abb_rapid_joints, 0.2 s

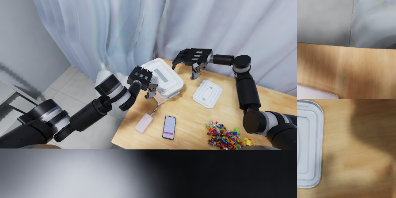R joints 145 -83 -86 -38 62 64 -88, 705 -277 232, -31 62 -73, 92 -2 -40, 117, tips -37 84 168, 56 207 225, 67 239 202, 64 257 170. L joints 33 100 143 78 7 -73 147, 551 34 236, 10 -68 -72, -72 -55 42, 117, tips -34 -91 164, 40 -213 209, 51 -245 187, 49 -262 154. Torso joints 18. Base. Camera 114 1 904, 50 1 -86, 1 -100 0
T_ROB_R: MoveAbsJ [145.1,-82.6,-86.5,-38.4,61.8,63.6,-88.1], vmax, fine, tool0;
T_ROB_R: g_MoveTo 117.0;
T_ROB_R: Set_thumb [-36.6,84.1,168.2];
T_ROB_R: Set_index [56.2,207.3,224.9];
T_ROB_R: Set_middle [66.7,238.5,202.4];
T_ROB_R: Set_ring [63.5,257.0,169.6];
T_ROB_L: MoveAbsJ [32.9,100.2,143.5,77.7,6.7,-72.9,146.6], vmax, fine, tool0;
T_ROB_L: g_MoveTo 117.2;
T_ROB_L: Set_thumb [-34.1,-91.1,164.0];
T_ROB_L: Set_index [39.8,-212.7,209.0];
T_ROB_L: Set_middle [51.3,-245.2,186.7];
T_ROB_L: Set_ring [48.7,-262.5,153.8];
Set_torso [17.6];
Set_base [0.0,0.0,0.0];

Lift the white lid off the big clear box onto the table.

T_ROB_R: MoveAbsJ [145.1,-82.5,-86.5,-39.0,61.7,63.8,-87.9], vmax, fine, tool0;
T_ROB_R: Set_thumb [-37.0,84.2,167.7];
T_ROB_R: Set_index [57.1,207.3,224.8];
T_ROB_R: Set_middle [65.9,238.3,202.3];
T_ROB_R: Set_ring [63.4,256.9,169.6];
T_ROB_L: MoveAbsJ [32.3,100.1,143.7,77.9,6.4,-73.2,146.6], vmax, fine, tool0;
T_ROB_L: g_MoveTo 117.3;
T_ROB_L: Set_thumb [-34.3,-91.0,164.0];
T_ROB_L: Set_index [39.7,-212.6,208.9];
T_ROB_L: Set_middle [51.2,-245.2,186.7];
T_ROB_L: Set_ring [48.4,-262.4,153.8];
